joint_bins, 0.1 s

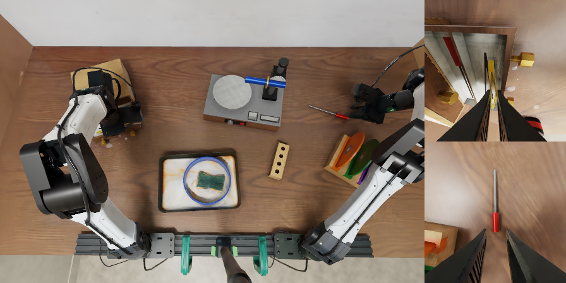R joints -34 148 134 -81 -28 -102, 437 -458 57, 20 42 -89, 91 -41 2, 32. L joints 12 112 78 -46 -14 82, 375 378 59, 10 27 -96, -91 -35 -20, 11. Camera 64 35 786, 34 0 -94, 0 -100 0

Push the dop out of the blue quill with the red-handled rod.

128 128 129 127 128 128 94 128 128 128 128 128 128 28
